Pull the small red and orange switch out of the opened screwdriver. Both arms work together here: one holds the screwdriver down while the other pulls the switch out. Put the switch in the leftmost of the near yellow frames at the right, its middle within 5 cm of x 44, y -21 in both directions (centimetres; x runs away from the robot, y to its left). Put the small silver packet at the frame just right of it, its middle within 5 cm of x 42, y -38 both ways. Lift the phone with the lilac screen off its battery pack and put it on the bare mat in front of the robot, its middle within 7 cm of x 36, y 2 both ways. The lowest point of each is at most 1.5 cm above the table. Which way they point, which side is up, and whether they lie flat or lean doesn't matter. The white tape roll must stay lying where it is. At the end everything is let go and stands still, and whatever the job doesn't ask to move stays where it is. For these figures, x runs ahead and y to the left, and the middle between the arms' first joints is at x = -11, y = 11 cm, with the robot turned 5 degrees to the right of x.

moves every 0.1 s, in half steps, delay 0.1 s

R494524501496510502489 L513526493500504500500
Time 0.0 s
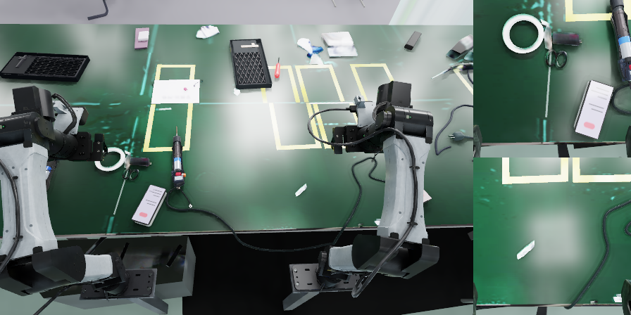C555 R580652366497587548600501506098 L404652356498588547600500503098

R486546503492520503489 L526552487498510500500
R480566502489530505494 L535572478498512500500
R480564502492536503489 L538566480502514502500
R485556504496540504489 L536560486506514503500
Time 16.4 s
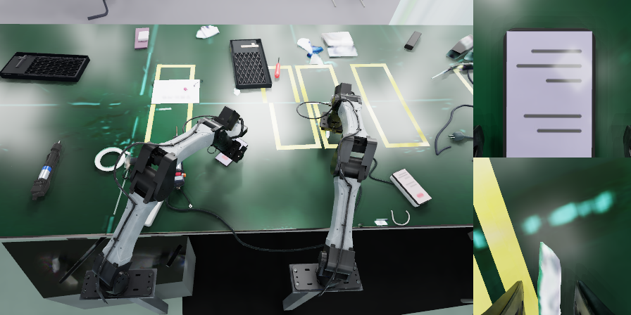C555 R601724439508594532597500476035 L500723409526591533579500439095

R500496498 L494508495
R500496498 L494506495
R500496498 L494506495
L494506495
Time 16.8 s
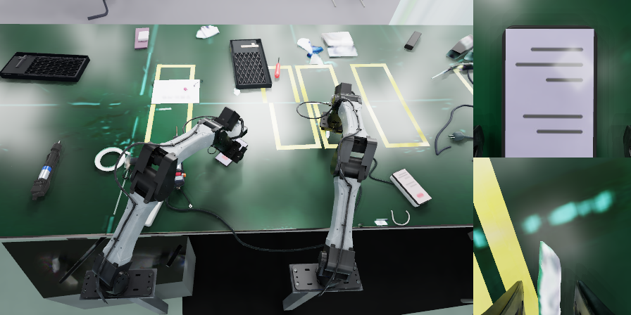C555 R601723439508594532597500476035 L500724409526591533579500439095

L494506495
L496504496
L496504496
L496504498
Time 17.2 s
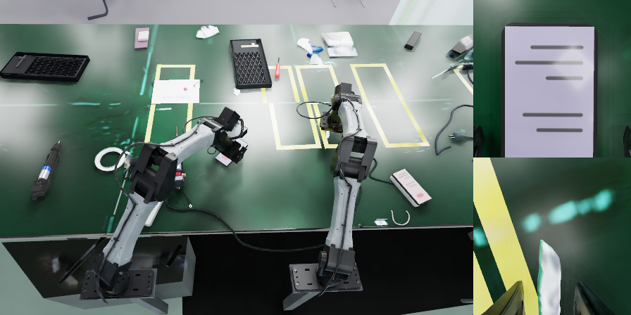C555 R601723439508595532597500476035 L500724409525591533579500439095

L498504498
hold
hold
hold
hold
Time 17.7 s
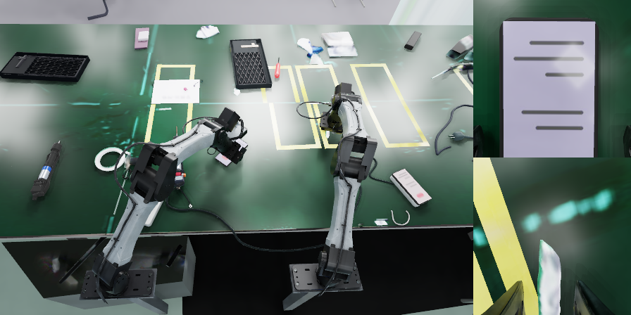C555 R601723439508595532597500476035 L500724408525591532579500439095

hold
R490460485502498500500 L483460486
R479422468 L469424473
R452416457510486503500 L455410473496488500500
R436410463522474504500 L450402481494476499500
R430426480526470505500 L456408497498470498500
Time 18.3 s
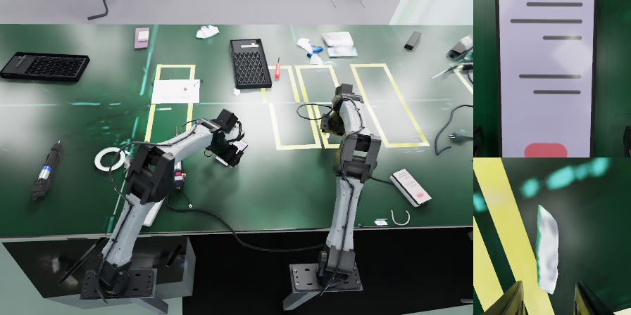C555 R599720431506596528597500477035 L496723403522594528580499440095

R418444499532464505500 L450420501498466498495
R411464501532460505500 L447424502498462500495
R412476491525462507500 L449420505498464498494
R410466493529460507500 L447416506498462498493
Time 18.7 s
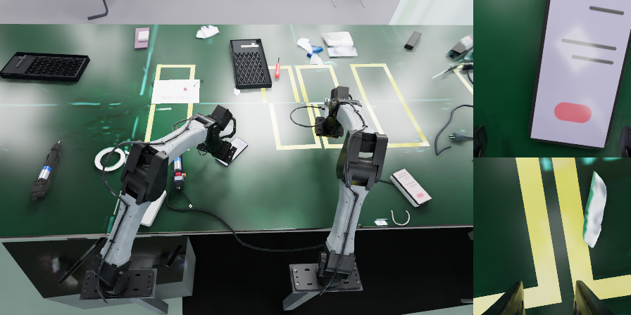C555 R588715425499594535600504492035 L488720401514596524588499453090

R410456497533458508500 L445412506500460498495
R412454493533460508500 L449412505500462498500
R409454490533460508495 L448414500500462498500
R405456490533458510495 L446416500500460500500
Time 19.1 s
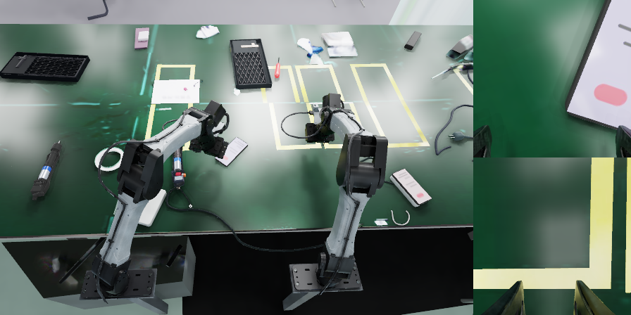C555 R576714421489590542599508509035 L480717401508598521595499470085

R411462487531460509500 L446420498500462500500
R407462486531460509500 L444424500500462500495
R405462482531458509500 L442430498498460502495
R409462482529460509500 L444434498498462502494
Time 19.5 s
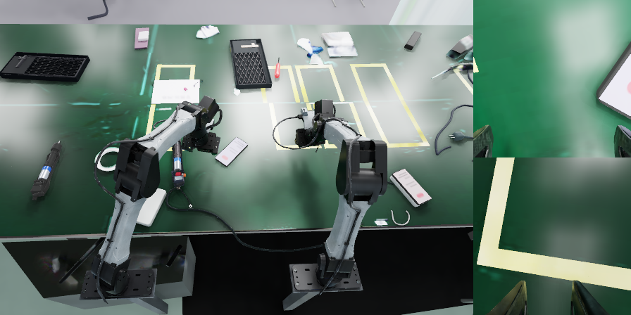C555 R565713417480586547597510524031 L473714401503599517599500485082

R406460480531458509500 L434446499492466499494
R406460478531458509500 L420464494482470498500
R410462476529460509500 L418478491478474498500
R406462476529460511495 L421498488472478497500
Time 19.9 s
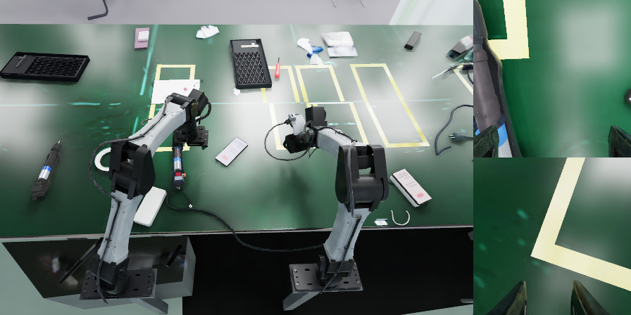C555 R553712412469581549591510541031 L464709402499599513600501502075

R404464476531458511495 L425520482466480496500
R408466474529460511500 L438526477466484496500
R406466472529458511500 L460514478476490495500
R404464472531458511500 L484496478486496497500
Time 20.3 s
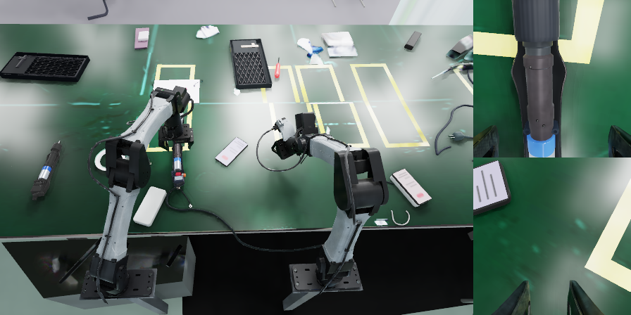C555 R539711406456575549581509559027 L449713403499600498599502516075

R410466472529460511500 L502482484494500495500
R407468470529460513500 L507482487
R405468470531458513500 L507482489
R409470468529460513500 L505482490
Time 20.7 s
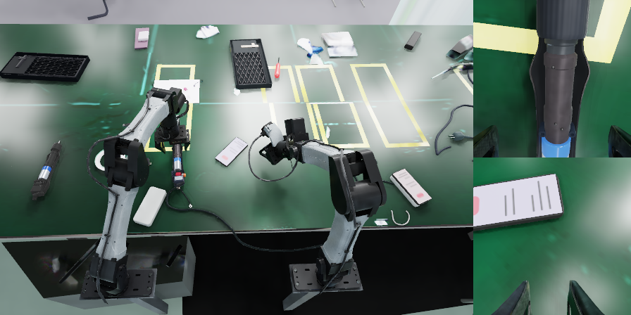C555 R526710401445570546569506572027 L447713402499600495598502518075

R407470468523460514500 L505482492
R405472468516462518500 L504482496
R401478463510462519500 L504482500
R398486461506462519500 L504484502
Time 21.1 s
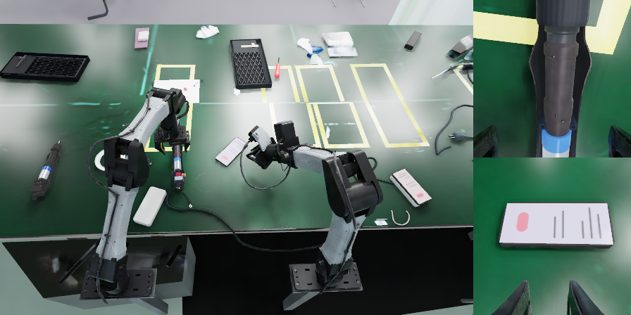C555 R513708396435564541556504583027 L447713400500600493598502518075

R396496461502462518500 L502488504
R397498465502462518500 L500490504
R399496465500462520495 L500490504
R399496465500462522495 L498492502
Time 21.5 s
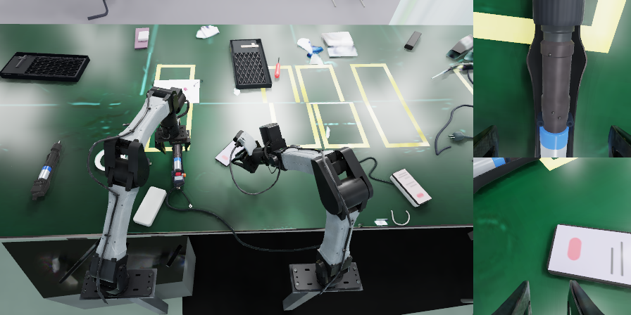C555 R499709391425560528541509591026 L448712400500600493598501518075

R399496463500462522500 L500492502
R398498459500462522500 L500494502
R398500459498462522500 L500496502
R402498459498464520500
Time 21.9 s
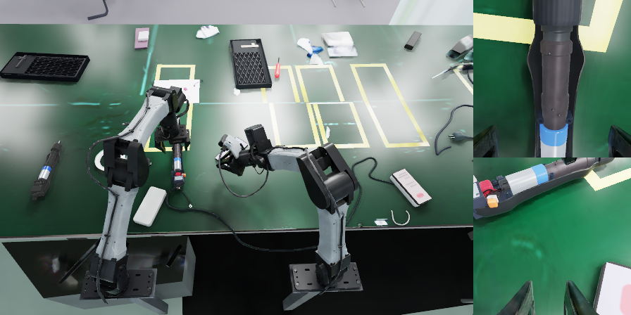C555 R485711386417555514525513596023 L448711400500600494598501518075

R429496470498472518500
R439496469498474516500
R447496472498476516500
R444498474499478514500
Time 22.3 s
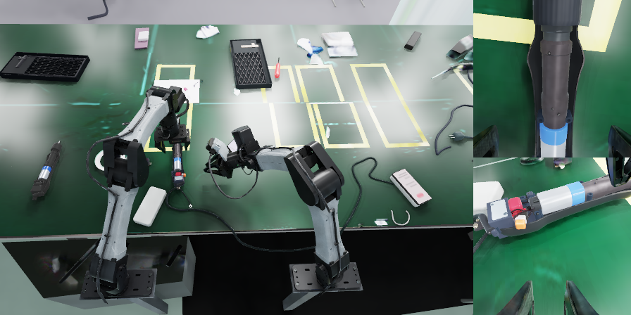C555 R475712383413550503513516598023 L448711400500600494598501518075

R449500470499478514500
R455498473499480512500
R462498478499482512500
R468498481499486510500
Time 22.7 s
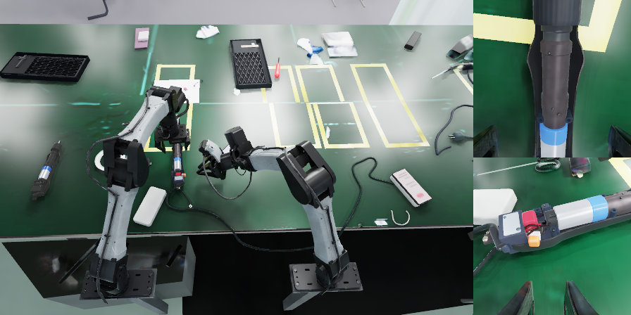C555 R468713380412547497505517598023 L448711400500600494598501518075

R470498479499486510500
R472498479499486508500
R472498481499486508500
R472500481499486508500
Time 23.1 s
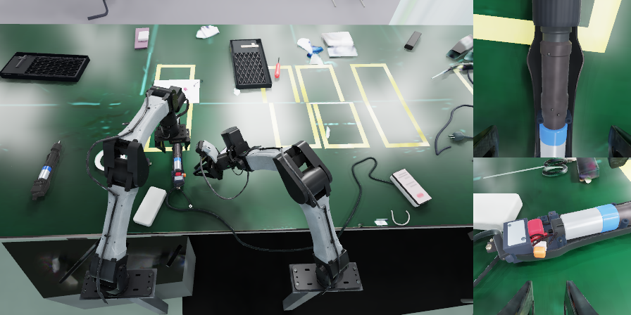C555 R465713379411545494502517598023 L448711401500600494598501518075

R480502480497488508500
R484504480497490506500
R488502481497492506500
R490502483497492506500
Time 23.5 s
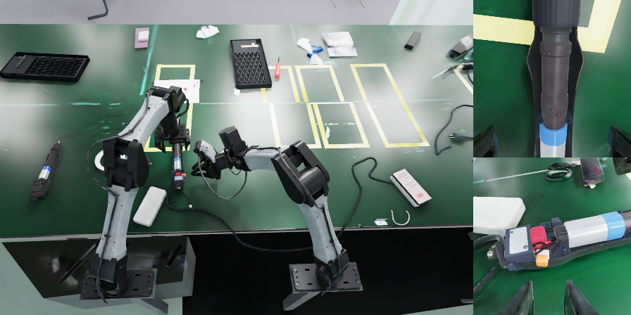C555 R464712379411544492500517598023 L448711401500600494598501518075

R490502483497492506500
R490502483497492506500
R492502485498494504500
R493502489
R498502496
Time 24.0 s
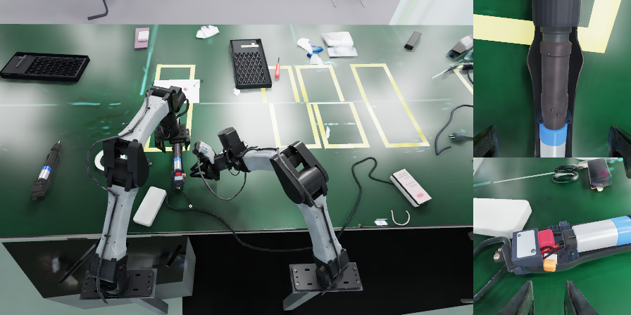C555 R463712377410543489497518598023 L448711401500600494598501518075

hold
R502504500
R502504500
hold
R502502500
R502504500
R502504500
R502504500
hold
R498508502 L498520498500502500495
R492514501 L498538496500502500495
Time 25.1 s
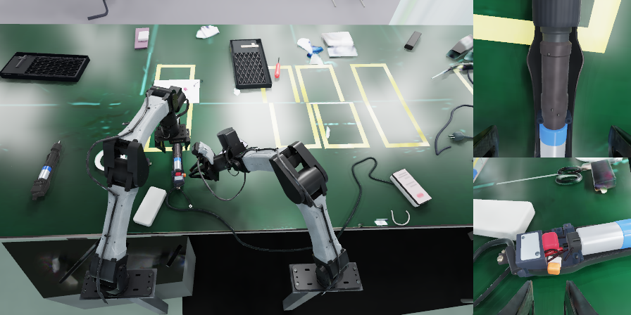C555 R462712377410542488496518598023 L448711401500600494598501518074

R492512501 L498534496500502500494
R488512501 L502526504504502498493
R484506502 L505516513508502499494
R484502502 L503512508506502499500
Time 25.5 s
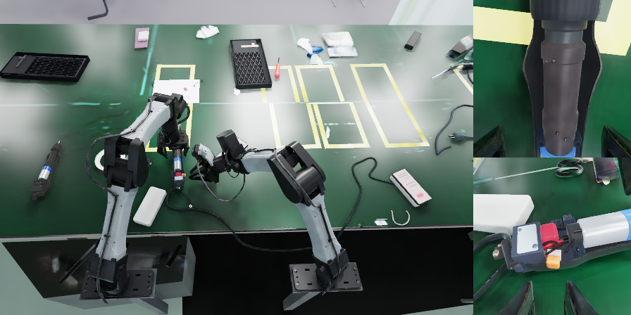C555 R462715376410542487496520598023 L447719399500600491598502517064

R485498504 L503512506
R489492509506502501500 L503510506
R491490511506502501500 L502512504
R493490511506502501500 L502508504
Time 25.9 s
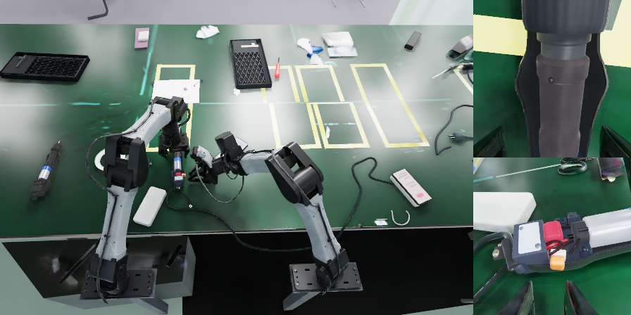C555 R461717375410542487495521598023 L448722399500600492598501517063

R487490511506502501500 L502502502
R483492510506502501500
R481494508 L502494500
R481498506 L502492500
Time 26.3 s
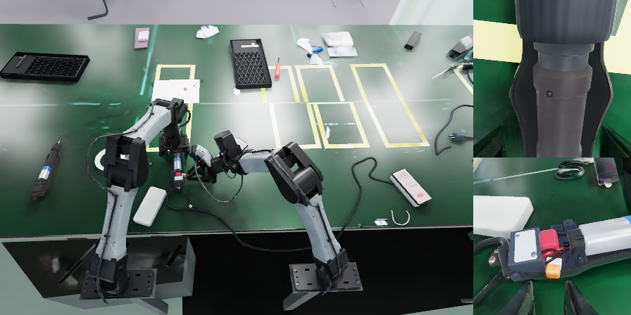C555 R459716376410542488496519598023 L448724399500600493598501517063

R487500505 L502492500
R491498505 L502492500
R495498506 L502492500
R495496506 L502494500
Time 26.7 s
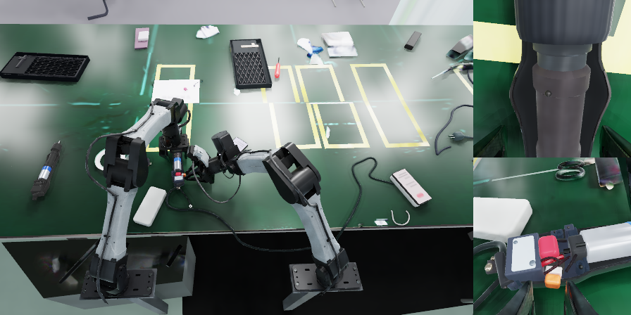C555 R458716376410543488496519598023 L448723400500600493599501517063

R495496506
R495496506
R498496504
hold
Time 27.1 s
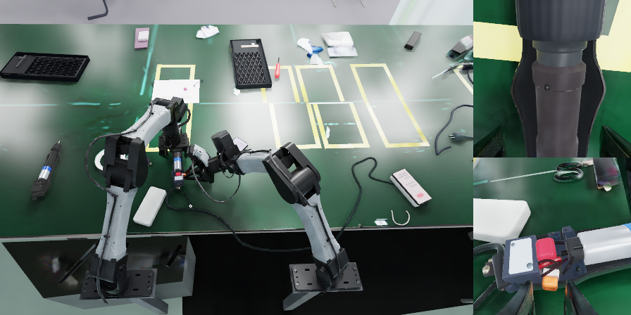C555 R458716377410542488496518598023 L448723400500600494599501517063

hold
hold
R500500500500500500477 L498502498500500500460
R500500500500500500477 L498502500500500500460
R500500500500500500488 L498502500500500500477
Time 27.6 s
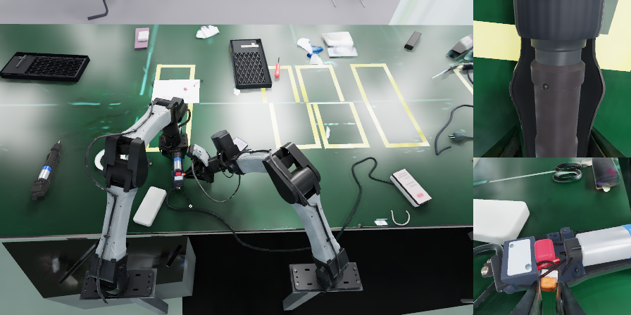C555 R457716377410543489496518598013 L448723400501600494599500516040

R500500500500500500488 L496502500500498502486
R500500500500500500488 L496500500500498502486
L496500500500498502486
R510500499 L496504500
R522498498 L496506500
R532498497 L496506500
R541498494 L496506500
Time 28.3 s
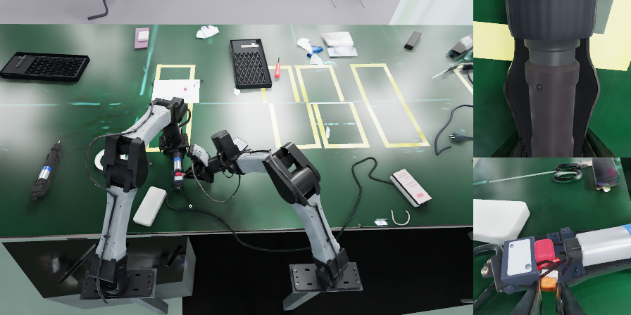C555 R457716377410542489496518598013 L448723400501600494599500516036

R549498491 L496506500
R559498490494500497490 L496506500
R568496487492500495490 L496506500
R564492487492498495490 L496506500
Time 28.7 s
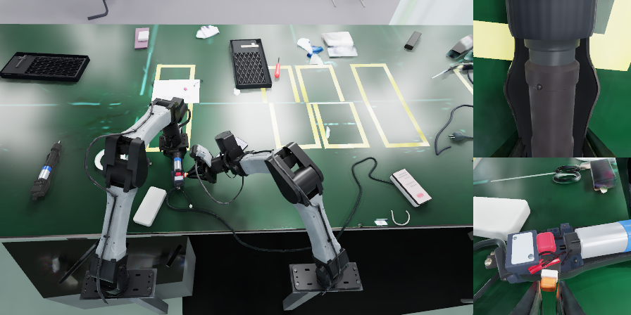C555 R461716377409541490496516599013 L448723400501600494599500517036

R553484490494498495490 L498506500
R541476488 L498506500
R534466485 L498506500
R528458485502494504490 L498506500
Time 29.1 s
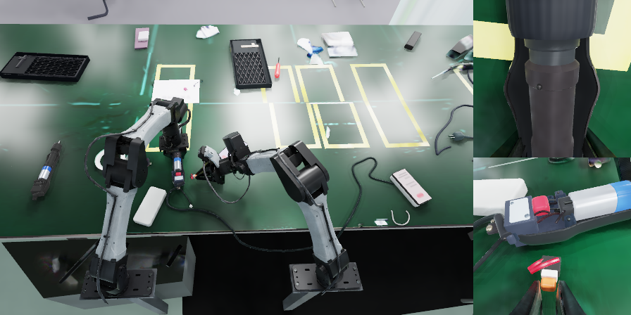C555 R468718377411544490499520598013 L448723400501600495599500517036

R528456485503494506490 L498506500
R530458487503494506490 L498506500
R527462489501496506490 L498506500
R521466490502496504490 L498506500
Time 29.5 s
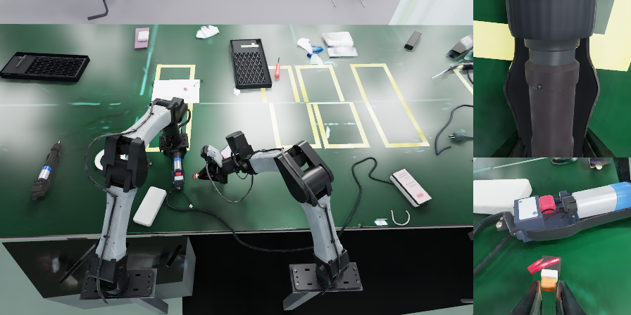C555 R470716377411544490499519598013 L448723400501600495599500517036

R515468488502494504490 L498506500
R513470487502494504490 L498504500498500502527
R511468489502494504490 L498504500498500502527
R511468489501496506490 L500504498498500500519
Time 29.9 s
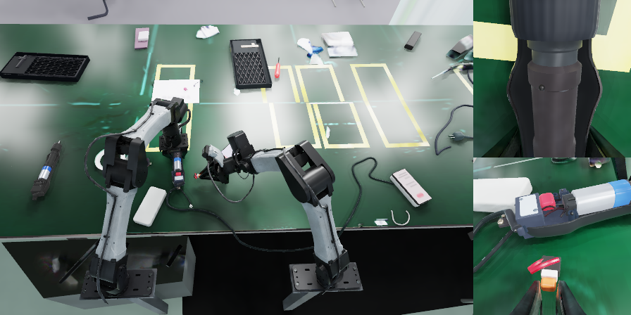C555 R471716376411544490498520598013 L448723400500600495599501517052

R509470491501496506490 L504504496
R507482495 L506504497
R502496498 L506504497
R502504498 L506504497
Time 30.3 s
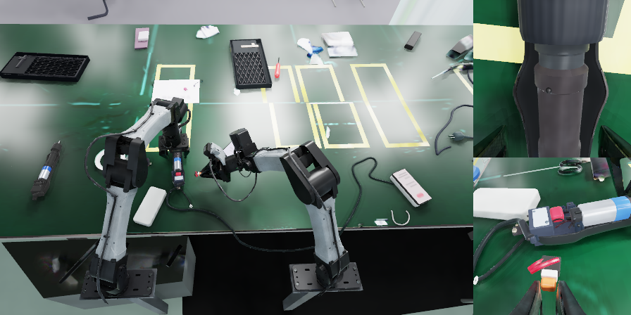C555 R472711375410542489496518598013 L447723400499600495599502517061

R502506498 L506500499
R500506500 L504496498
R500506500 L504496500
R500506500 L502496502
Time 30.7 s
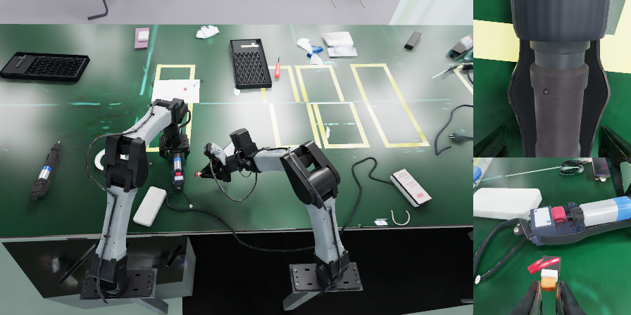C555 R472711375410542488496518598013 L448724399500600494599501517061

R500506500 L502496502
R500506500 L502498504
R500506500 L502498504
R500504500
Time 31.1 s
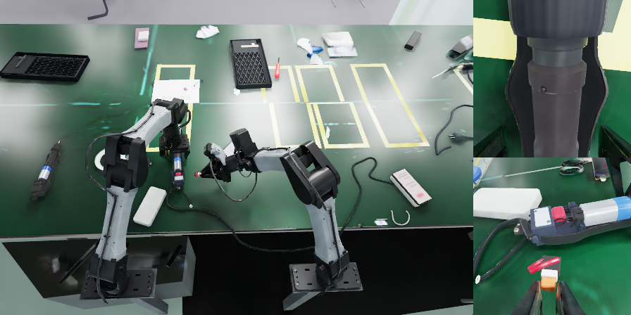C555 R472711375410542488496518598013 L448723399500600494599501517061

R500504500
R500504500
R500504500
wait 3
R524498519 L500476500500500500507
R549492535 L498454500500500500507
R569486550 L498434498
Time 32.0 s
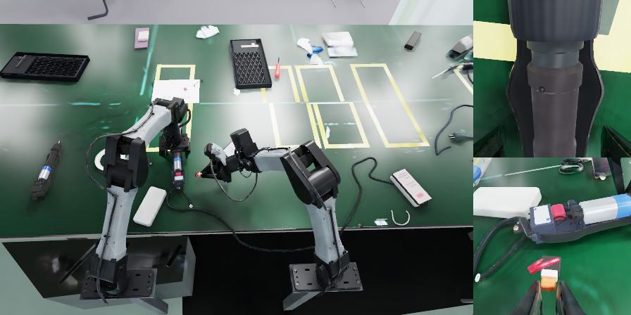C555 R474712376410542488496519598013 L448722400500600494599501517066

R575480556504506500490 L490430485502500500500
R569480550504508500490 L483432472504500502500
R562484539504510498490 L478430463506500503500
R562482539506518499490 L468414462518502504500
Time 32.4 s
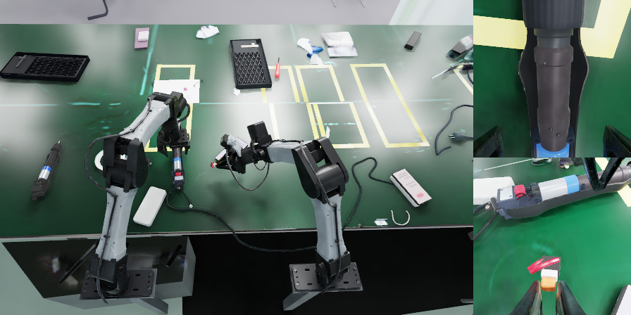C555 R486711386410543494503519598013 L448716400500600495599501517068

R564480543508524499490 L460406464528502503500
R565478547510528497490 L453414467534500504500
R566476559512534497490 L452422477538500504500
R567474565515538496490 L452430483540500506500
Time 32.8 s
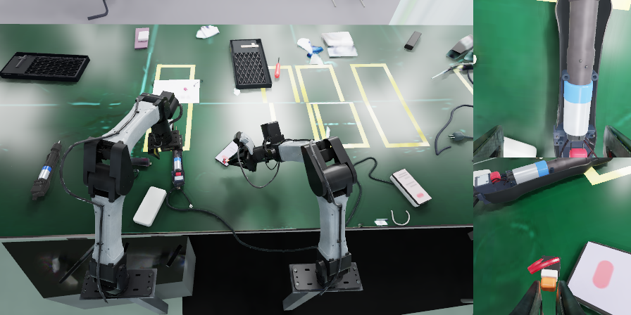C555 R498713392411545505516519597013 L443706390499600500599501517068

R566476563515538496490 L454438483538500506500
R567476567515538496490 L466452496530500505500
R571476572515540496490 L479462508524500505500
R569476570515538496490 L488476515518502504500
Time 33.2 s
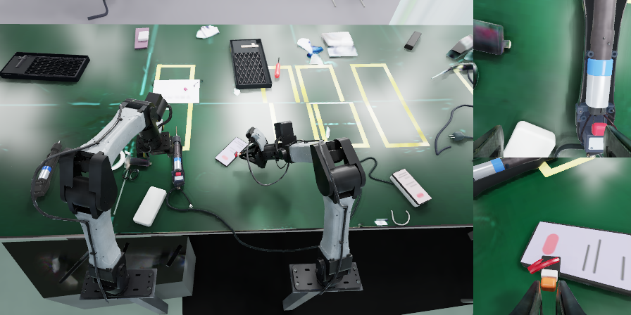C555 R507713398414547520531516594013 L438700385498599510599500517068

R571476570515540494490 L491484509512502503500
R573474570515540494490 L491484505510500503500
R571474568515540494490 L490484503510500503500
R575472568515540494490 L492484501508500501500
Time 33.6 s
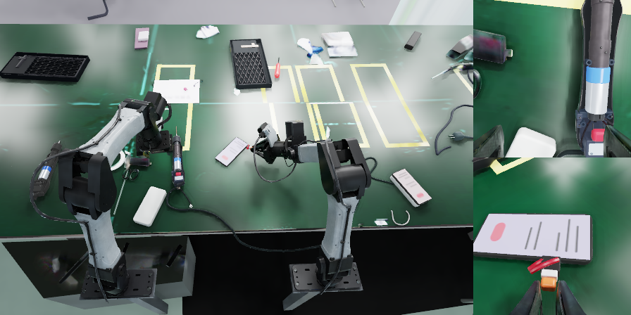C555 R520714408422549538550512586013 L437699387497599514599501516068

R577472570515542494490 L494484501508500501500
R575472568515540496490 L496486504
R577476569515542496490 L498496502
R581480569515544494490
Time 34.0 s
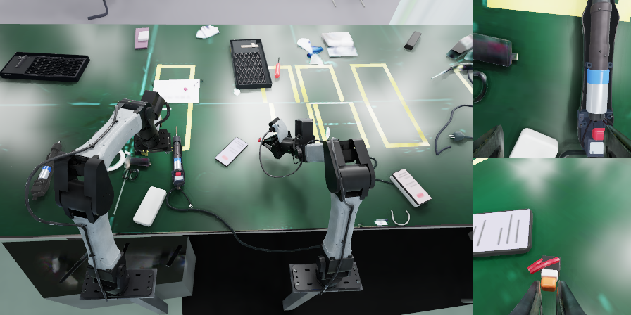C555 R531714417432550554565508575013 L436697387497598518599500516068

R575484566513542493490 L500504498
R577496567511536495490
R579504569509532495490
R575510568509528495490
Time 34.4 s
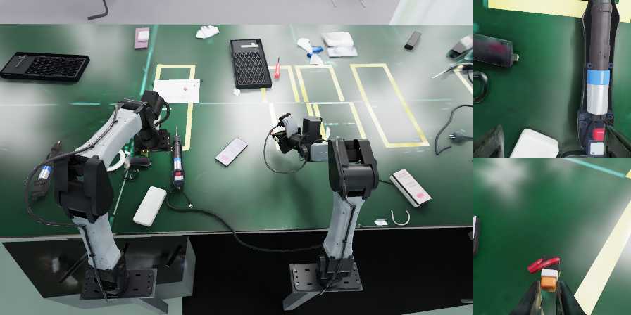C555 R542713424444549566577504563013 L436697387497598518599500516068

R568516563508520497490
R555516554508512497490
R545514549508508499490
R536510540508504499490
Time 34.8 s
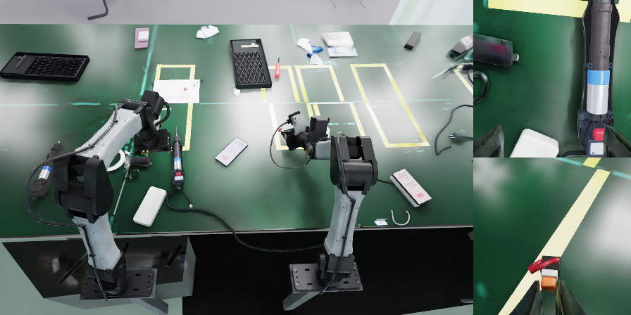C555 R552718431451550571583503556013 L436697387497598518599500516068

R526504535508502499490
R519500532508500499490
R515498530508498499490
R511498525508498497490
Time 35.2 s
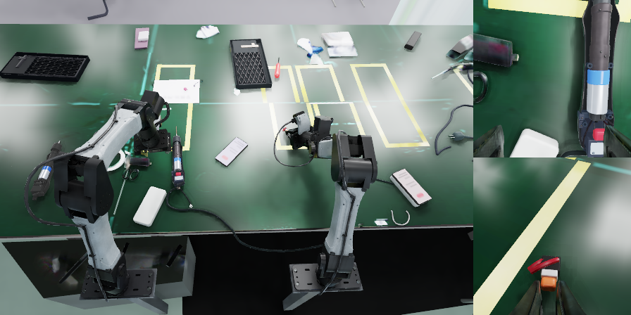C555 R557720435452550573585503553013 L436697387497598518599500516068

R508504519506498497490
R506508517506498499490
R504512517506498499490
R504508517508498499490
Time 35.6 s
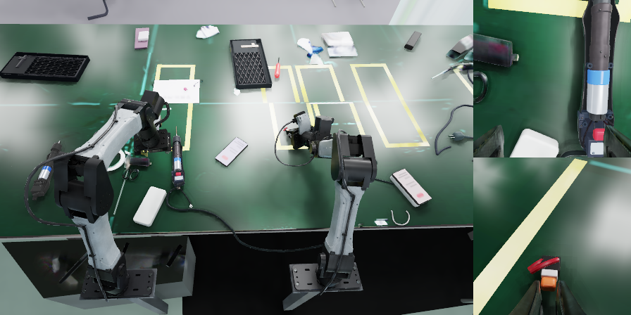C555 R557722436452550572584503554013 L436697387497598518599500516068

R504498517508498499490
R504494517508498497490
R502494516508498497524
R504494517508498497524
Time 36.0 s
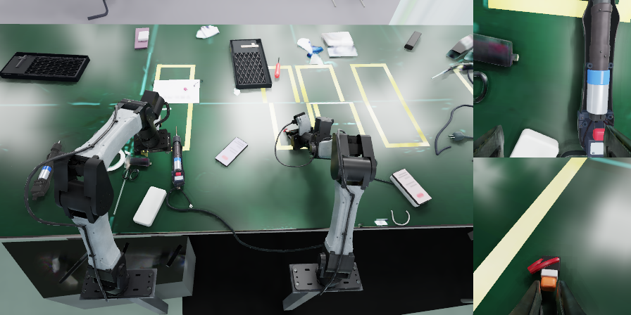C555 R558723436452550572584503554015 L436697387497598518599500516068

R502494516506498499519
R503494512506498499500
R503496508
R502498504
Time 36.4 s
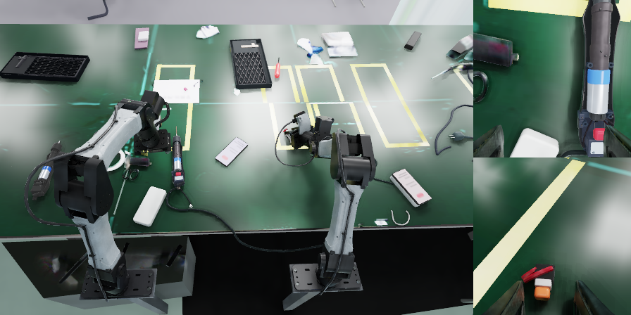C555 R558722437452548573584501554035 L436697387497598518599501516068

hold
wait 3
R508474485
R517446472
R522418462500500500505
